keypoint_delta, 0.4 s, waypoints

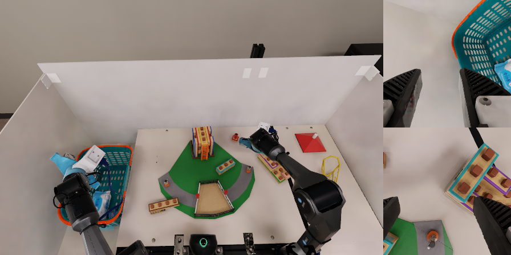R 300 791 504, 27 88 39, 91 -9 -41, 88. L -412 623 339, -47 61 63, 60 75 -28, 43. Camera 905, -1 78 63, 100 1 0

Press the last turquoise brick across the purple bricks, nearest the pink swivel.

R433488479430510437457513549 L500500500503504499497497501
